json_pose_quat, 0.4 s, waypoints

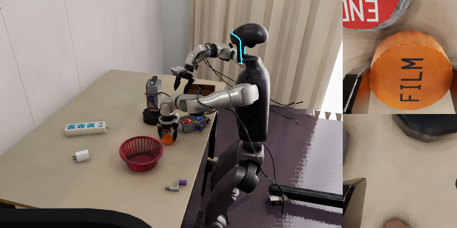R 336 -73 135, 23 43 -87, 86 -50 -2, 65. L 302 168 17, -1 0 -100, -100 -4 1, 54. Camera -97 1120 756, 32 -80 -51, -93 -37 0
{"right": {"position": [0.336, -0.073, 0.135], "rotation": [0.134, -0.840, -0.481, -0.211], "gripper": 0.065}, "left": {"position": [0.302, 0.168, 0.017], "rotation": [0.002, 0.722, -0.692, -0.004], "gripper": 0.054}}

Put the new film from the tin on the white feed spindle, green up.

{"right": {"gripper": 0.066}, "left": {"position": [0.303, 0.168, 0.024], "rotation": [0.004, 0.722, -0.692, -0.001], "gripper": 0.069}}
